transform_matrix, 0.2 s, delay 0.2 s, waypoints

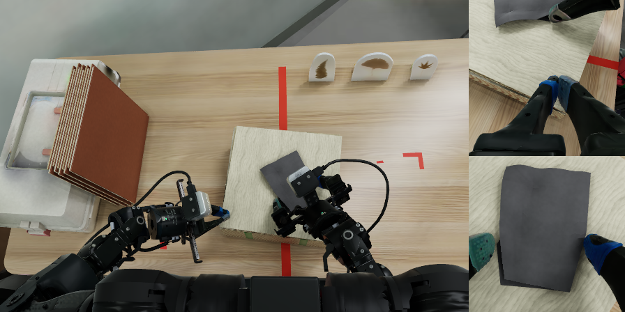R 255 -32 102, 65 38 -66, 52 -85 3, 82. L 200 111 120, 24 -81 -53, -96 -28 -1, 0. Camera 1 5 928, 37 10 -92, 2 -99 -11
right matrix: 0.553 0.521 0.650 0.255 0.361 -0.853 0.377 -0.032 0.751 0.026 -0.660 0.102; gripper: 0.082
left matrix: 0.138 -0.961 0.239 0.200 -0.512 -0.276 -0.814 0.111 0.848 -0.010 -0.530 0.120; gripper: 0.000

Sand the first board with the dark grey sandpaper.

right matrix: 0.545 0.527 0.652 0.285 0.370 -0.849 0.377 -0.051 0.752 0.036 -0.658 0.122; gripper: 0.050
left matrix: 0.139 -0.961 0.238 0.200 -0.511 -0.276 -0.814 0.111 0.848 -0.009 -0.530 0.121
